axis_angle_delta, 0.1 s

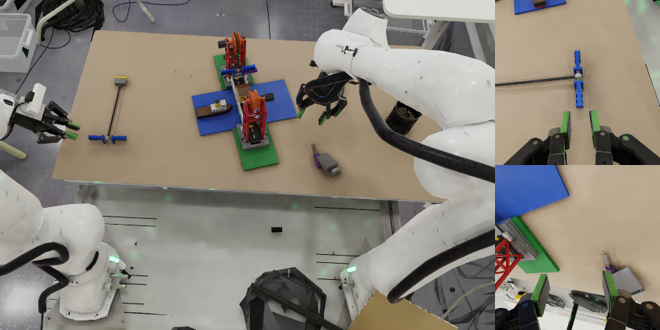R 414 -212 94, -27 29 -92, -10 -96 -28, 60. L 353 488 58, 2 -76 -64, -100 -3 0, 23. Camera -224 -27 1051, 44 0 -90, 4 -100 2

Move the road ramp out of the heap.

right position: -2.3 -2.0 -0.4; rotation: 0.09 -0.39 0.92 5.9; gripper: 6.0
left position: 0.2 0.0 0.0; rotation: 0.56 -0.83 0.00 0.3; gripper: 2.3
